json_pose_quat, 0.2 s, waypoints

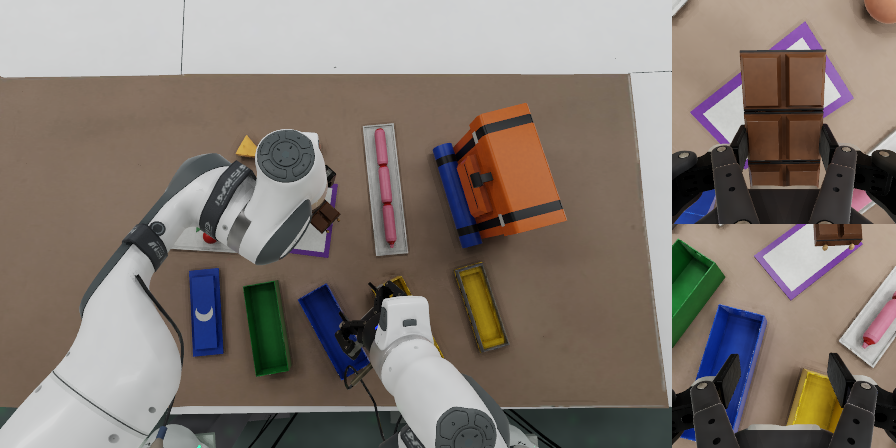R 390 -45 154, 35 30 -89, 69 -73 2, 75. L 588 50 105, 1 -1 -100, 72 -70 1, 58. Camera 450 -11 870, 12 1 -99, -1 -100 -1
{"right": {"position": [0.390, -0.045, 0.154], "rotation": [0.077, -0.902, -0.361, -0.225], "gripper": 0.075}, "left": {"position": [0.588, 0.050, 0.105], "rotation": [0.004, 0.921, 0.390, 0.001], "gripper": 0.058}}

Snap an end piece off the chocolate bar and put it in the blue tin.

{"right": {"position": [0.428, -0.034, 0.153], "rotation": [0.106, -0.888, -0.391, -0.218], "gripper": 0.076}, "left": {"position": [0.589, 0.046, 0.116], "rotation": [0.001, 0.893, 0.450, -0.002], "gripper": 0.018}}
